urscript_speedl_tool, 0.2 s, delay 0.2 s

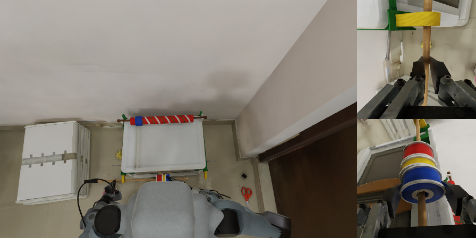R -44 1289 118, -87 14 48, -3 -97 22, 61. L -371 1293 103, 6 71 71, 3 71 -71, 10. Camera 1568, 1 93 37, 100 -2 0

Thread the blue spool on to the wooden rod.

speedl(in_tool([0.017, 0.000, 0.027, 0.00, 0.00, 0.00]), a=5) # right
rq_move(203) # right
speedl(in_tool([0.000, 0.000, 0.000, 0.00, 0.00, 0.00]), a=5) # left
rq_move(255) # left
